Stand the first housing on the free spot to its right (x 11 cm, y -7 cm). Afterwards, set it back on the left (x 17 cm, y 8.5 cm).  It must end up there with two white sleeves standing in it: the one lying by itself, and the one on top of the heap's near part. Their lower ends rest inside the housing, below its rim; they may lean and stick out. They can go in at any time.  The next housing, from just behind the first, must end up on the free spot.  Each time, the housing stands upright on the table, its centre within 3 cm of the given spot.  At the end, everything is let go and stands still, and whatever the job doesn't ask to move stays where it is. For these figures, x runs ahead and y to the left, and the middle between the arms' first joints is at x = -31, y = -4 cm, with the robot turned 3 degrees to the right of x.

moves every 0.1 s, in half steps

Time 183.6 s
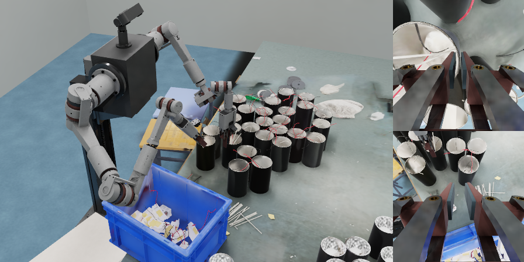C535 R507759597547581535560501420016e440747507 L536807658500600500427500431015e522773729

L500502500500500500518
hold
hold
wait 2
L500488500
L500476500
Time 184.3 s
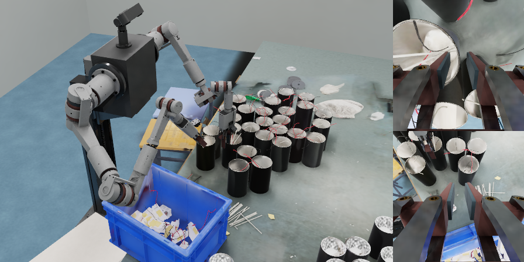C535 R507759597547581535560501420016e440747507 L536806658500600501427500432026e523772729

L499472498
L499470498
L502470499
L502470499
L499472498
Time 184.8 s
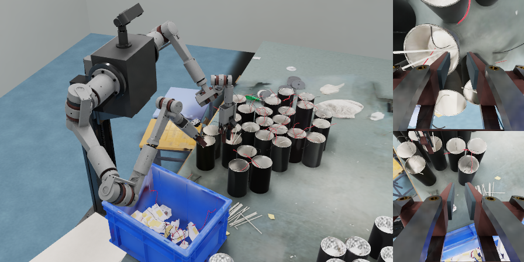C535 R507759597547581535560501420016e440747507 L536799658500600501427500432026e524770726

L499476498
L502488499
hold
hold
hold
L505500490500504500500e505492496
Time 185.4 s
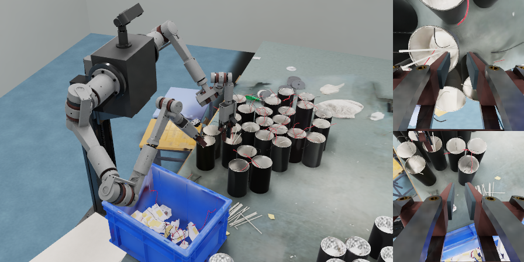C535 R507759597547581535560501420016e440747507 L536796657500600500426500432026e525767724

L520498461500514500500e516472481
L537494433500524500500e528446466
L549490418500528500500e533428456
L556488420500526500500e532420454
L550486435500520500500e524428461
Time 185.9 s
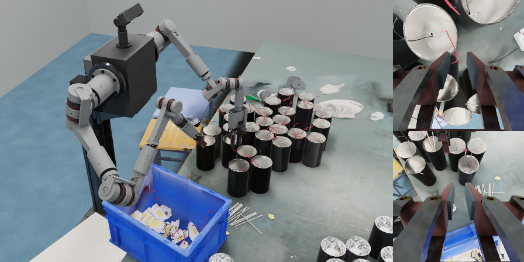C535 R507759597547581535560501420016e440747507 L547795639499600499414499450026e531754716

L535490462501512497500e514452476
L514496486e505480490
L504498499
hold
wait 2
L497512499
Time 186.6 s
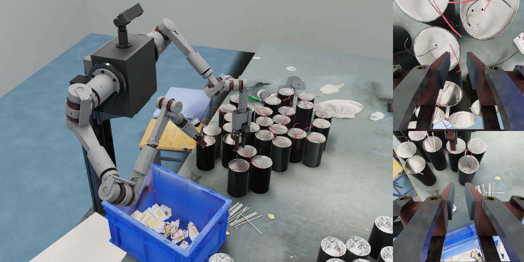C535 R507759597547581535560501420016e440747507 L550794636500600500412500453026e533748713

L496524500
L496528500
L497518499
L498518501
L501524502
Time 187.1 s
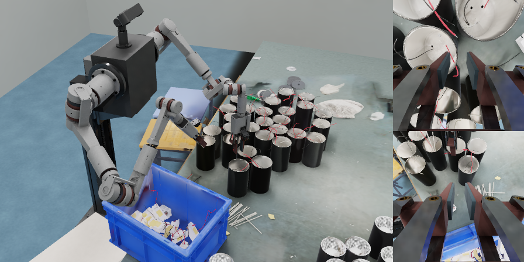C535 R507759597547581535560501420016e440747507 L549800635500600499412500453026e532751714

L501528502
L498530501
L498530501
L501520502
L501512502e489514498
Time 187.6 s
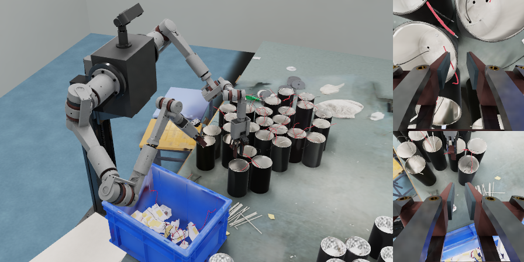C535 R507759597547581535560501420016e440747507 L549806635500600500412500453026e531754715

L500512500e489516498
L497510499499500503475
L500502500498500501475
L500500500500500500485
hold
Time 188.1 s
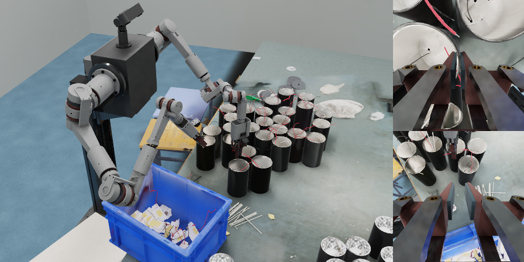C535 R507759597547581535560501420016e440747507 L549807636500600499411499454005e529756715

hold
hold
L500492500
L500486500
L491482499
L482482498
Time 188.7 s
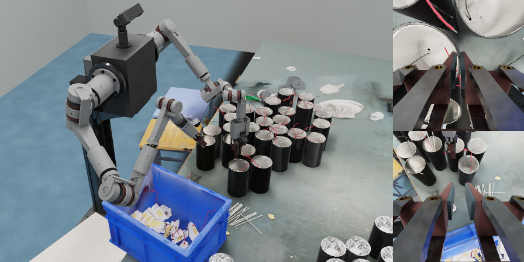C535 R507759597547581535560501420016e440747507 L548806636499600500411499453005e529756715

L478482498
L478482498
L477482496
L477482496
L478482498
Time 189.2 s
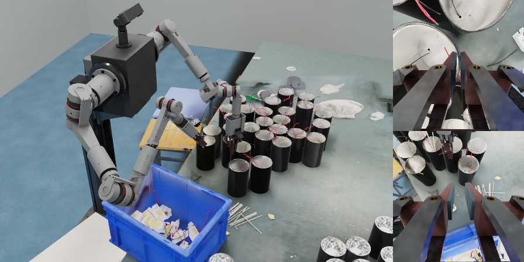C535 R507759597547581535560501420016e440747507 L542801635499600500412499453005e528756713

L487488499
L486488497
L480484497
L477480496
L478482498
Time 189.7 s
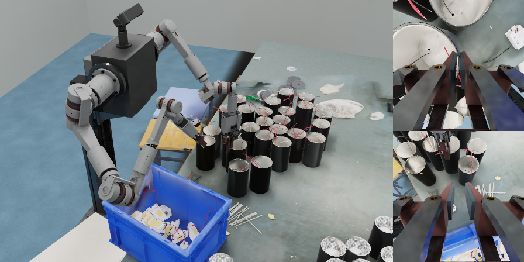C535 R507759597547581535560501420016e440747507 L537797635499600500412499453005e527756711

L478482498
L478482498
L478482498
L486488497
L495496498
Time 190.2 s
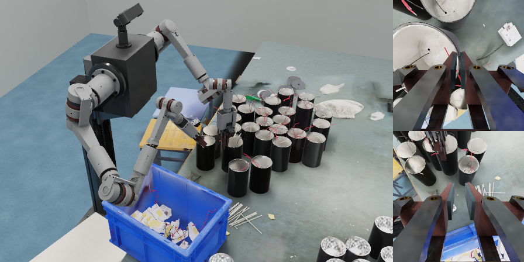C535 R507759597547581535560501420016e440747507 L533793635499600500411499453005e525756709

hold
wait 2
L454528481e470524483
L368572448e414564453
L340574442e400568447
L410534469e445532471
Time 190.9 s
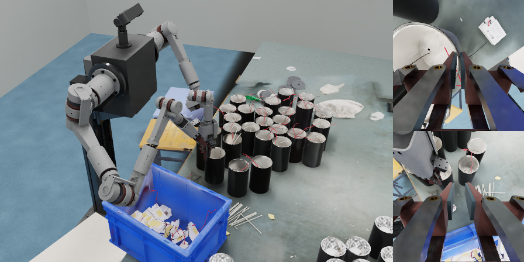C535 R507759597547581535560501420016e440747507 L511804626499600500411499454005e513765702

L478506493
hold
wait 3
L500508500
L500520500
L500518500
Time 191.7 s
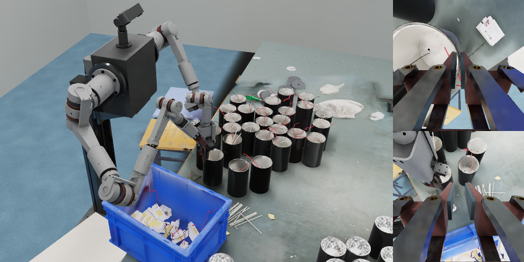C535 R507759597547581535560501420016e440747507 L510805625499600500412499453005e511766702

L500512500
L500506500
L500504500
L500504500500500500522
L500502500500500500522
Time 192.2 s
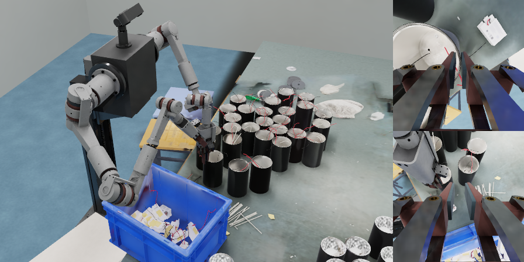C535 R507759597547581535560501420016e440747507 L510807626499600500412499453015e511767703

L500500500500500500518
hold
hold
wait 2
L498488501
L500476500
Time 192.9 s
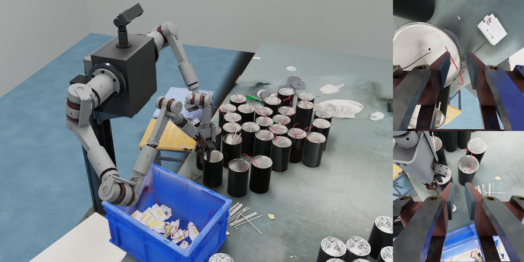C535 R507759597547581535560501420016e440747507 L510807626499600500412499453025e511767702

L499472498
L500472500
L500470500
L501470497
L499470498
